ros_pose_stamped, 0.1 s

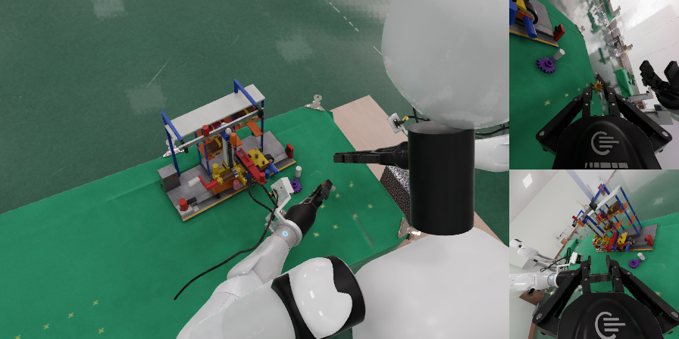R 410 -145 247, 53 81 -24, 50 -53 -69, 35. L 402 -113 138, 51 -78 -35, -24 -52 82, 26. Camera -133 351 1196, 52 -24 -82, -42 -91 0
right_pose: {position: {x: 0.4098, y: -0.1447, z: 0.2469}, orientation: {x: -0.783, y: -0.080, z: -0.390, w: 0.478}}
right_gripper: {position: 0.0353}
left_pose: {position: {x: 0.4022, y: -0.1133, z: 0.1375}, orientation: {x: 0.821, y: 0.027, z: 0.296, w: 0.488}}
left_gripper: {position: 0.0264}

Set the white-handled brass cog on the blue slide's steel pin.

right_pose: {position: {x: 0.4097, y: -0.1446, z: 0.2468}, orientation: {x: -0.783, y: -0.081, z: -0.390, w: 0.478}}
right_gripper: {position: 0.0357}
left_pose: {position: {x: 0.4038, y: -0.1122, z: 0.1483}, orientation: {x: 0.803, y: 0.098, z: 0.269, w: 0.523}}
left_gripper: {position: 0.0000}
